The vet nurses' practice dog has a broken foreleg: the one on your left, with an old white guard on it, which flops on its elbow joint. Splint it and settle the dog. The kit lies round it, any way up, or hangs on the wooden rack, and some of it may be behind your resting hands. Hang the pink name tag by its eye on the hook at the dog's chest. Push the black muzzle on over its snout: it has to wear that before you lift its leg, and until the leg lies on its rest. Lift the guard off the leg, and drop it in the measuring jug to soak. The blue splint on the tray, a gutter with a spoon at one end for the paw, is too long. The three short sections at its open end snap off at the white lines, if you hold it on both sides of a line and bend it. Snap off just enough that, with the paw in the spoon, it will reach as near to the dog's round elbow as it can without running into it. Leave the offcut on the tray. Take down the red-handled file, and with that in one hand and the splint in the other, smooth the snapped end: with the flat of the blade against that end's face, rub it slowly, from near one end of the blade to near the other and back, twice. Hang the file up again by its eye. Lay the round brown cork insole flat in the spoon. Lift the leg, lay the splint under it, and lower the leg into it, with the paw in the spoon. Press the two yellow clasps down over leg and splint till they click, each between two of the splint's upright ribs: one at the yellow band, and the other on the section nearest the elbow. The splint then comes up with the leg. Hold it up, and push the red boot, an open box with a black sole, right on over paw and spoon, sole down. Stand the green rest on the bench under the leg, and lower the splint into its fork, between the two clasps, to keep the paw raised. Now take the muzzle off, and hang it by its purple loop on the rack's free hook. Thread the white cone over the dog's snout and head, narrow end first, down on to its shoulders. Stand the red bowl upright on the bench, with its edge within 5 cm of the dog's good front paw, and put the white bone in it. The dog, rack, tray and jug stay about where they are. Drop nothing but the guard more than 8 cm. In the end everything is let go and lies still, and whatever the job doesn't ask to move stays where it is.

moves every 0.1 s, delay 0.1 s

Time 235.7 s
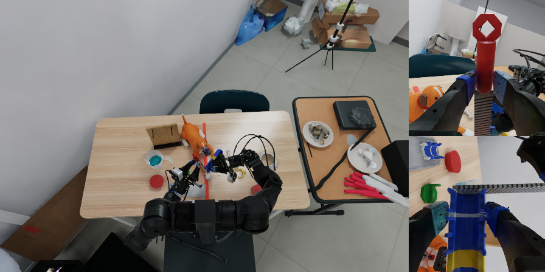C563 R497778347405525483473405514038e560737312 L487751348555480581575471441017e429747263

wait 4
L501501500
L501502500
L501504499501499499490
L502506499
L504508499
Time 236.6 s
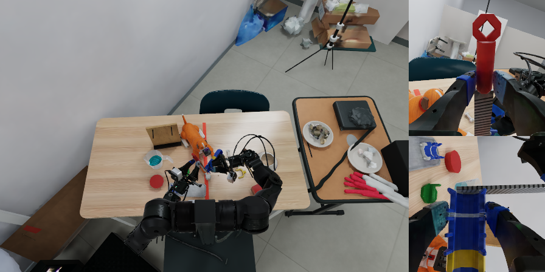C563 R497779347405525483472405514038e560737312 L486750348554477581576471442017e429747263

L504510498
L505511498499500500490
L505512497
L506514497
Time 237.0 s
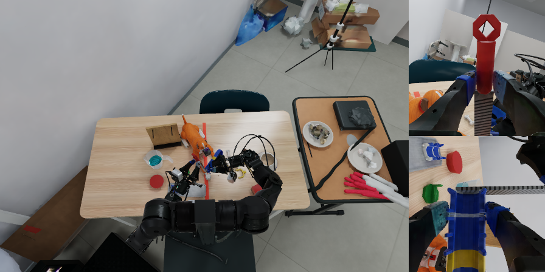C563 R497779346405526482472405514038e560737312 L486752348552475582576471442017e431748264

L506514497499501501490
L507514497
L507514497
L507514496
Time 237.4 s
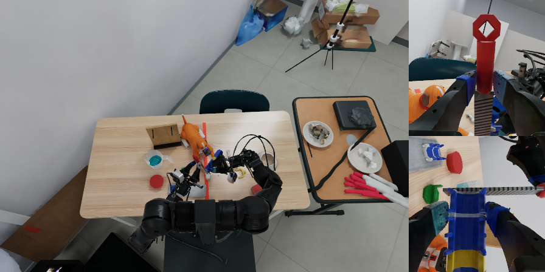C563 R497779346405526482472405514038e560737312 L487755348552475582577472442017e432749264

L507514496499501500490
L507514496
L508514497
L508514496
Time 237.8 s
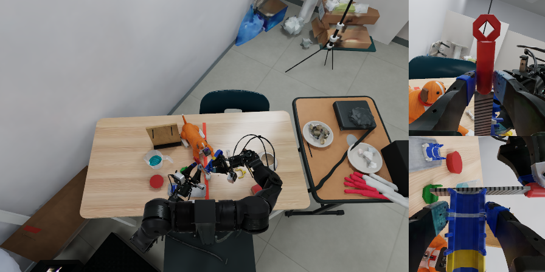C563 R497779346405525482472405514038e560737312 L488759348551474582577472443017e434750265

L508514496498502500490
L508514496499502500490
L508514496
L508515496498501500490
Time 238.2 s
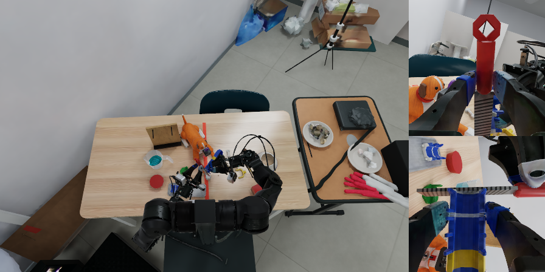C563 R497779346405525482472405514038e560737312 L489762347552473581577472442017e436751266

L508514496
L508514496499501500490
L507510497
L507511497
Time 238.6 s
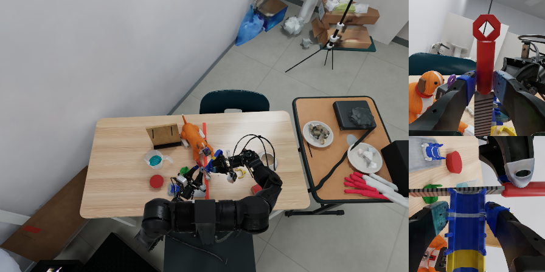C563 R497779346405525482472405514038e560737312 L490766347550472582577472443017e438752267

L508510497
L508511497
L508510496499502500490
L508510496
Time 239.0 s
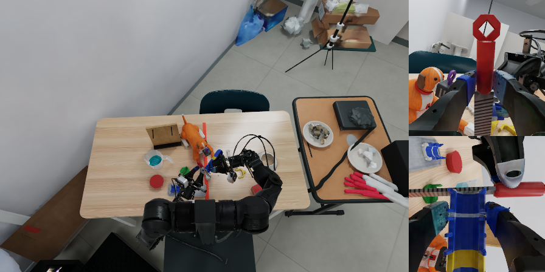C563 R497779346405525482472405514038e560737312 L490768347550471581577472442017e439753267

L508510497
L507508497
L507506497
L506505497
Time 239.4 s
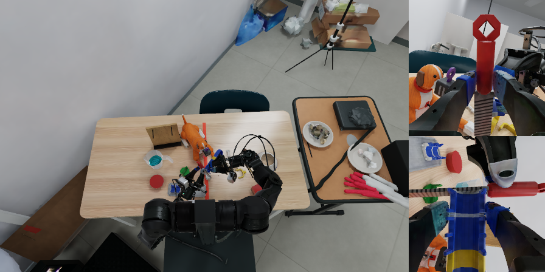C563 R497779346405525482472405514038e560737312 L491769346550471581577472442017e440753268

L506504497
L506504497
L506504497
L506504497
L504502498
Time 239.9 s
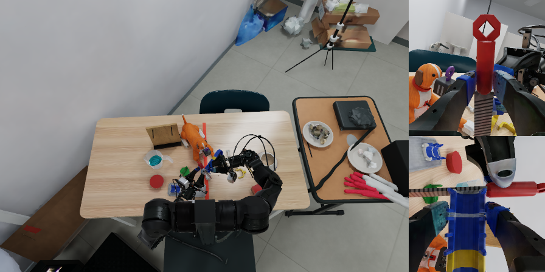C563 R497779346405525482472405514038e560737312 L492770346551471581576472442017e440753268

L502501499
L502501499
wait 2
R500501500498502500490 L499501497
R500502500497503500490 L497501495
R502504501494507501490 L492501491500499500490
R504507501491511501490 L487501489499498501490
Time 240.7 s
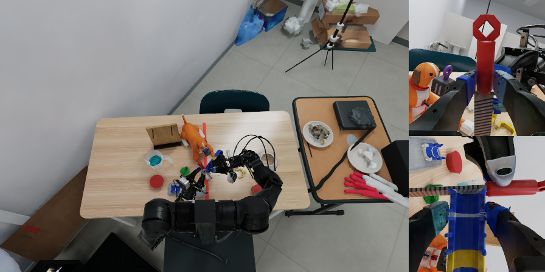C563 R497779346405524483473405517038e561737311 L492769345551471581576471442017e440753267

R507510502489515500490 L480501495498494503490
R511512503488516499490 L475499502497491504490
R511512502487516499490 L470498514496486506490
R510512503487517499490 L469498521496484508490
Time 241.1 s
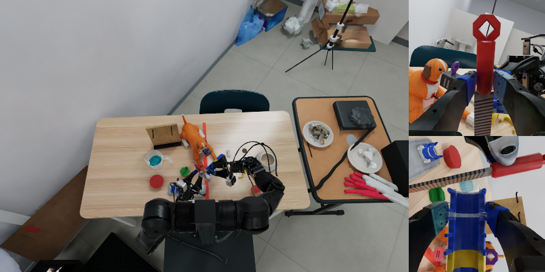C563 R498783346402521498480410539038e563739305 L486770344545478586582472450017e438751263

R510512503487517500490 L469499526496482508490
R511512502487516500490 L469501526495482508490
R511513501486516499490 L469504526495482508490
R511513502486517499490 L469505527495482508490
